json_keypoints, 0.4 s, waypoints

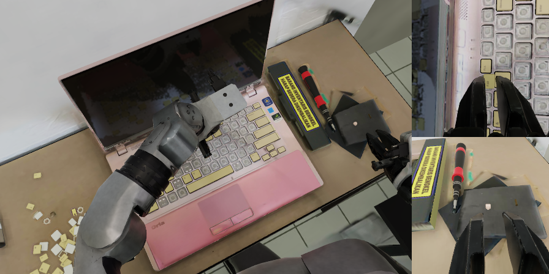R 128 -406 53, 89 -22 -40, -24 -97 -1, 16. L 306 -158 48, 12 -49 -86, -98 5 -17, 9. Camera 70 -1 671, 33 -20 -92, -51 -86 0
{"right": {"points": [21.2, -379.3, 100.6, 132.4, -388.2, 52.9, 123.7, -423.1, 52.7]}, "left": {"points": [291.0, -99.2, 151.7, 291.8, -157.6, 45.9, 320.0, -159.1, 50.8]}}

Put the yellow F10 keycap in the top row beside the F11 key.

{"right": {"points": [20.6, -378.7, 100.1, 132.1, -387.7, 53.0, 123.3, -422.6, 52.7]}, "left": {"points": [296.9, -96.4, 142.9, 299.4, -154.9, 37.5, 323.5, -156.3, 41.7]}}
